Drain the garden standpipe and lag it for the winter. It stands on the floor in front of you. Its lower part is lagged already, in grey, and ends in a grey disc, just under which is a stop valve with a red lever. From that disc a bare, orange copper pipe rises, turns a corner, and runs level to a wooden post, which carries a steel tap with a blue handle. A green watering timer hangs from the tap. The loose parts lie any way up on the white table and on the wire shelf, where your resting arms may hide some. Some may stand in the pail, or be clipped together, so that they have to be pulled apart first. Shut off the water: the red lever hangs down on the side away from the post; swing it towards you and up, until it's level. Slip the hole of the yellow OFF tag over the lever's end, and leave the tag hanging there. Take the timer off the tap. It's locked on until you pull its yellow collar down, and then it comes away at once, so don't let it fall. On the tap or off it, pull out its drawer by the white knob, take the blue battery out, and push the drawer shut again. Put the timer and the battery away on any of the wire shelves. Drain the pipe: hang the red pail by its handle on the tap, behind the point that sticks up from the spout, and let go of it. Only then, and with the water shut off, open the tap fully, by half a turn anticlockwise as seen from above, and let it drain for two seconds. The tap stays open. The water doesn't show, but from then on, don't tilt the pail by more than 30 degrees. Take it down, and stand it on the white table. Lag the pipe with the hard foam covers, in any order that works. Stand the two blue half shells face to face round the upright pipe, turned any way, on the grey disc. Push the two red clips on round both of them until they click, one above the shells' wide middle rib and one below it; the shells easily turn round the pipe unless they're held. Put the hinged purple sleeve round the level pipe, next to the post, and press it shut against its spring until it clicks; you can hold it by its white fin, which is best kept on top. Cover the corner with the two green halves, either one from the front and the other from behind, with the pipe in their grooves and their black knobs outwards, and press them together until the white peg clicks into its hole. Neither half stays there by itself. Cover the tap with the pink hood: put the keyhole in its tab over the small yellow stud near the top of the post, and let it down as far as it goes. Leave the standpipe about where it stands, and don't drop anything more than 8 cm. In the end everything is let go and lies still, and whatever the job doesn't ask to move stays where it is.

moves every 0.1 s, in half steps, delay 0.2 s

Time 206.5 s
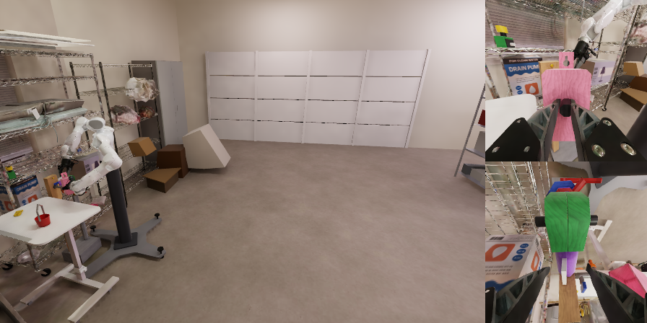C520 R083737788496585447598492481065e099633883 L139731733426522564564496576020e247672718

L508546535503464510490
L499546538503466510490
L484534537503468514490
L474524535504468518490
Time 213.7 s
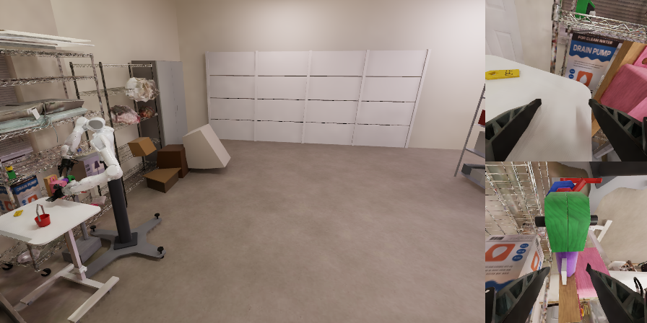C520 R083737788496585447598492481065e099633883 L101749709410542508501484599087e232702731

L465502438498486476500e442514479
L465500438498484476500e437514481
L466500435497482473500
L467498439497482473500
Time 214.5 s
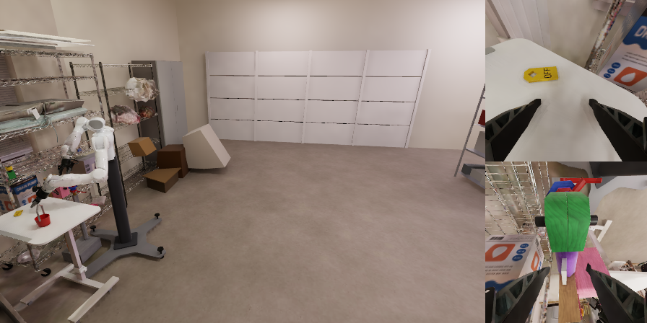C520 R083737788496585447598492481065e099633883 L089750683433573485472493596087e207704721

L491500478498494493500e481482476
L497500478496496492500
L498500476497494490500
L494498476497494490500
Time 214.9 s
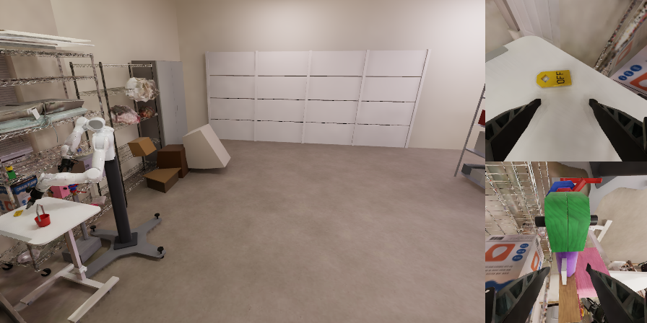C520 R083737788496585447598492481065e099633883 L087750678441578480466498594087e199703718

L495502483498494493500
L497500486499494496500e488482481
L496500488500496494500e489476477
L499498480496496492500
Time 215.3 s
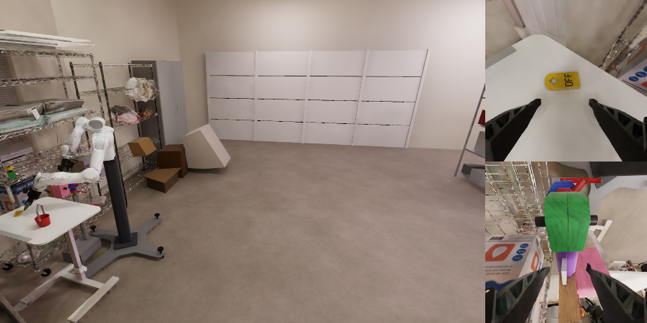C520 R083737788496585447598492481065e099633883 L086750674445580477462500593087e195701717

L497500484498496493500
L498502493
L502500494
L503502497
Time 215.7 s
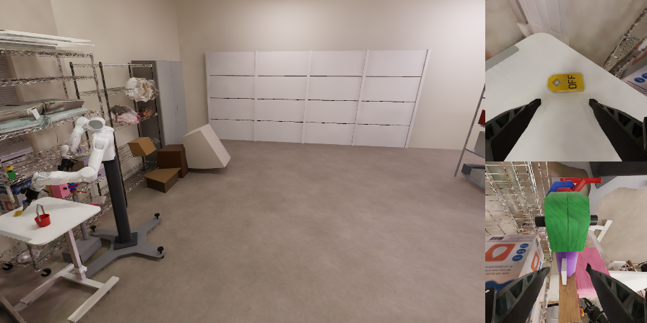C520 R083737788496585447598492481065e099633883 L085750672449582475460503592087e192698714

L501500496
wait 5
L489518496499496502500
L476534491499494502500
L470540493500494500500
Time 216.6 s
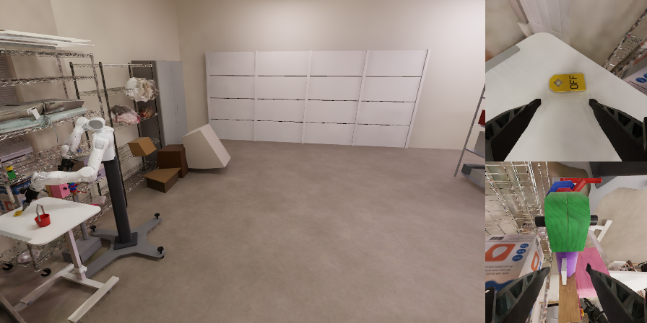C520 R083737788496585447598492481065e099633883 L084750670449582474459503591087e190698714

L469534491500494500500
L475522493e473484492
L479512492e482480485
L484504486
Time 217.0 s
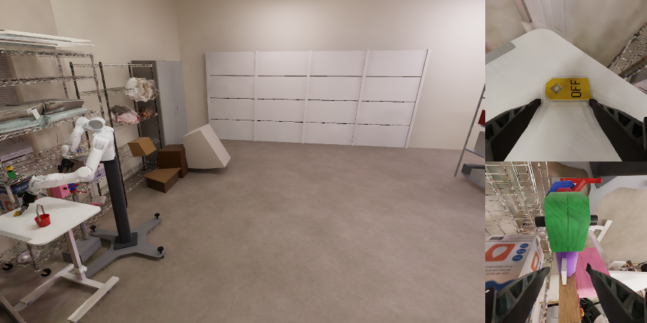C520 R083737788496585447598492481065e099633883 L078757669450582473455502589087e184698715

L483504489
L480504491
L479504492
L488504498
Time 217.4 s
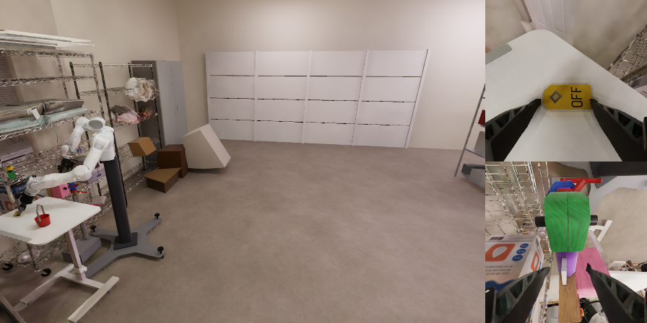C520 R083737788496585447598492481065e099633883 L075758666450582472455503589087e181695713

L497502501e500492494
L499502502498500499460e503494492
L500502500498500499460
L499502502500500500460
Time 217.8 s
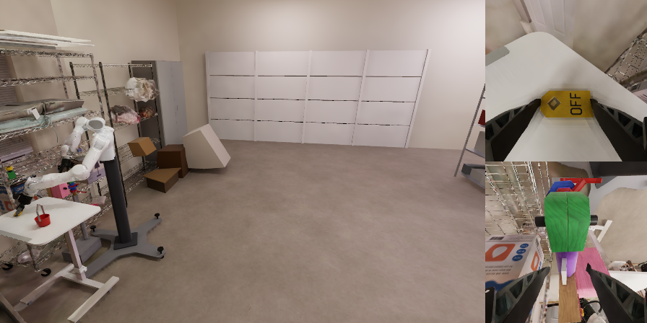C520 R083737788496585447598492481065e099633883 L073758666450582472455503589083e178693713

L501502503500500500460
L501502503500500500460
L499480502
L499458502
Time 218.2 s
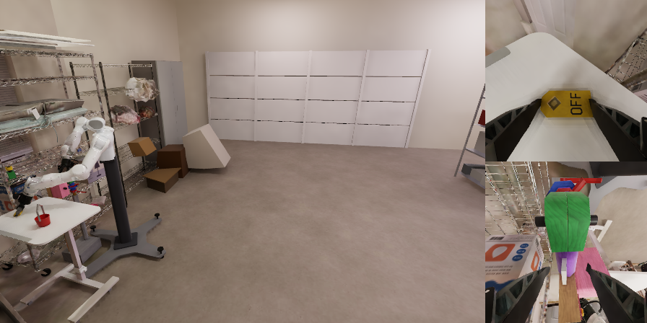C520 R083737788496585447598492481065e099633883 L073758666450582471455504589083e178693712

L497440497
L497436497
L496460499e507484486
L494482498e504486489
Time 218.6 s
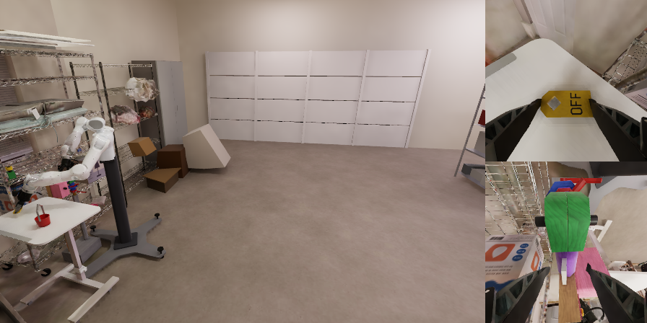C520 R083737788496585447598492481065e099633883 L074749666451582472455504589083e179692711

L499496497
L496496499
L499496497
L499496497
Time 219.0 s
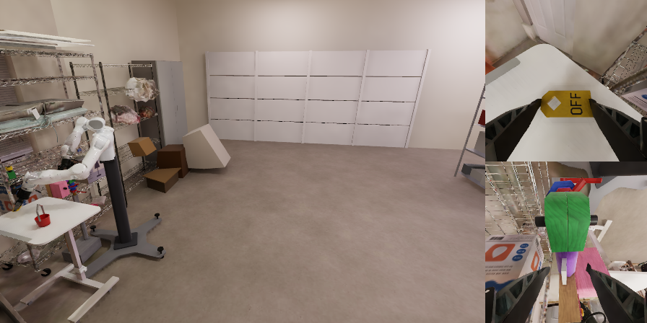C520 R083737788496585447598492481066e099633883 L073748666450582472455503589083e180690710

L499496497
L498496499
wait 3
L509498522489514500490
L520498545481526499490
L529504562478532496490
L528500563478532496490
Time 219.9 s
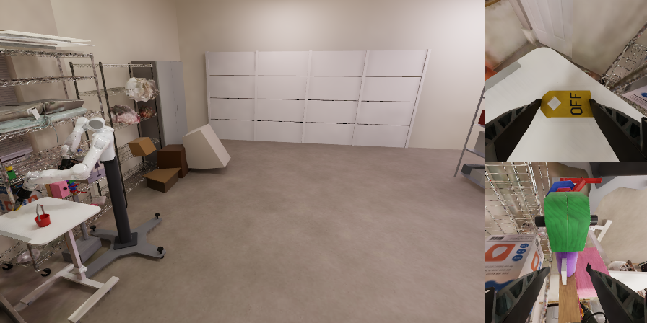C520 R083737788496585447598492481066e099633883 L075747670448580471463510592083e185689708

L528498563478534496490e553468472
L530498562478534496490e549460471
L535498562478532496490
L535498566477532498490
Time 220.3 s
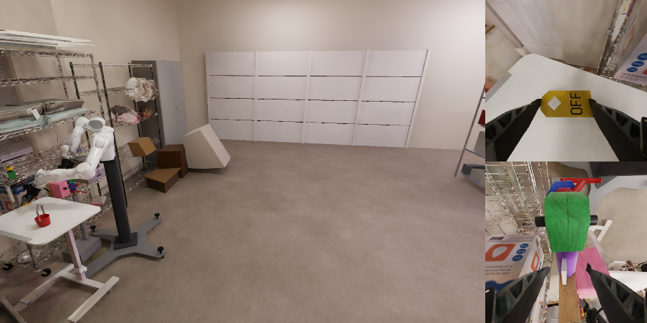C520 R083737788496585447598492481066e099633883 L081746682442576471486526595083e196686704

L536498564479532499490
L539498563481530499490
L541498562481530499490
L541500562481530499490
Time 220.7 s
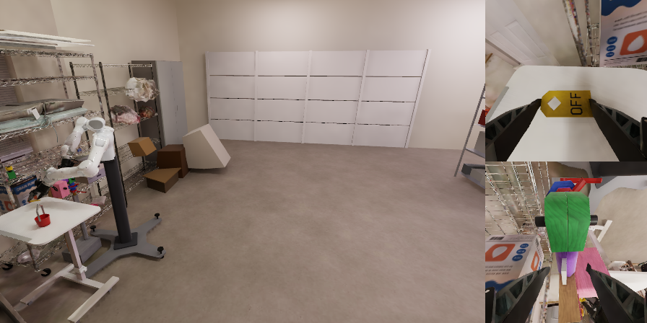C520 R083737788496585447598492481066e099633883 L087745693437572472504539592083e204680701

L542498560482530502490
L545498559484528503490
L547500558484528503490
L547500558486528503490
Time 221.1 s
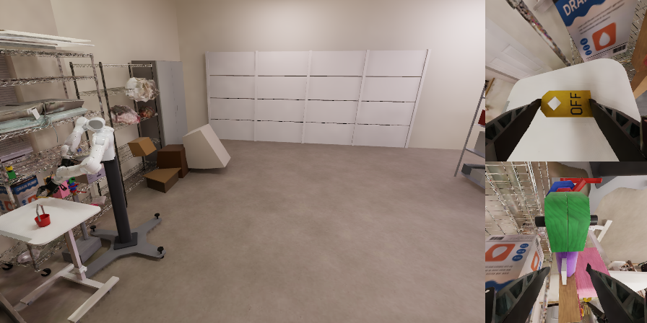C520 R083737788496585447598492481066e099633883 L095744705430568476522552583083e211672699

L550502556487528502490
L548502556489526502490
L548506556488526504490
L550508556488528504490
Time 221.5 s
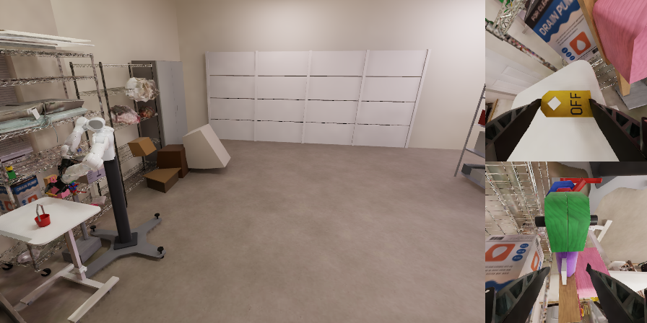C520 R083737788496585447598492481066e099633883 L106743717424563485537562569083e217663698

L552514555490526503490
L548516554490526503490
L546520555490528503490
L544520554490528505490
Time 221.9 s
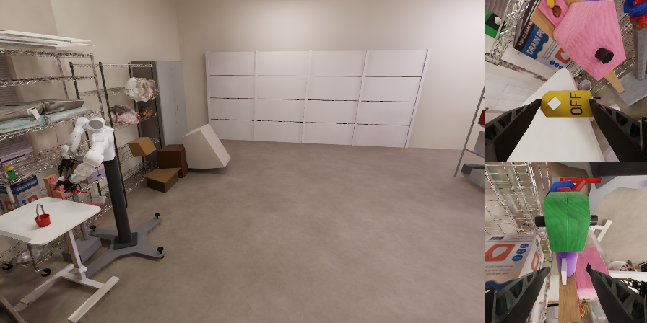C520 R083737788496585447598492481066e099633883 L115745729419559496547569555083e219658697

L544524554490526505490
L541528557490526505490
L532532558490528505490
L526534558490528505490
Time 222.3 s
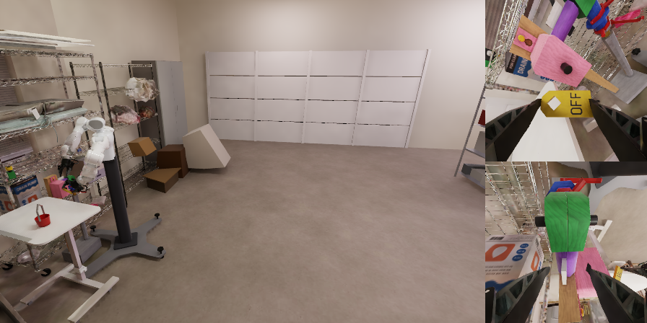C520 R083737788496585447598492481066e099633883 L123749741417555508554575538083e221659698

L519536560490528505490
L513536562492528505490
L507538562491528507490
L503538561488526509490
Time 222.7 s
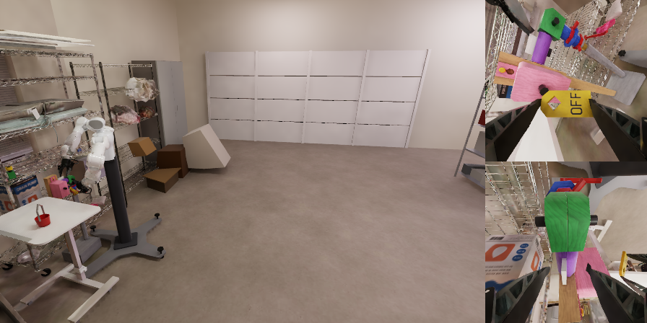C520 R083737788496585447598492481066e099633883 L127755754418552522556580520083e221666700

L500538559489526507490
L498538559491526507490
L494538557490526509490e499556525
L494542557489524507490e499556527
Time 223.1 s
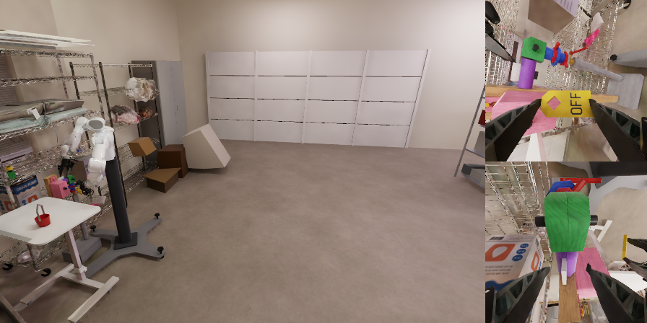C520 R083737788496585447598492481066e099633883 L127761765420550533554584505083e220675702

L491540554489522507490
L489540558490524509490
L489542558490524509490
L490542556489524507490
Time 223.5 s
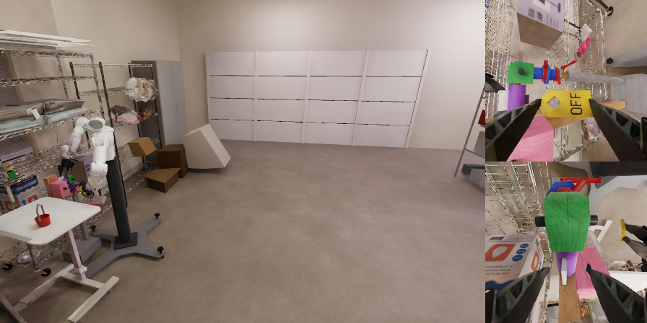C520 R083737788496585447598492481066e099633883 L126770779425547546547587487083e217687708

L489540558489524507490
L488540557490522509490
L494526534494512504490
L494524528495512502490
